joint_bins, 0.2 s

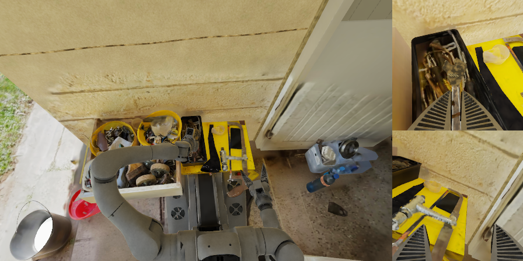R joints -156 6 7 -168 -22 -25 17, 361 -267 102, 93 -1 -38, 12 -93 33, 118. L joints -41 41 135 -125 -144 8 44, 563 60 102, 55 -17 -82, -30 -95 0, 17. Camera 5 53 1199, 50 -1 -87, -6 -100 -2

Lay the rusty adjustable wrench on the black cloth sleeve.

128 128 128 128 128 128 128 251 126 128 127 128 126 129 128 0
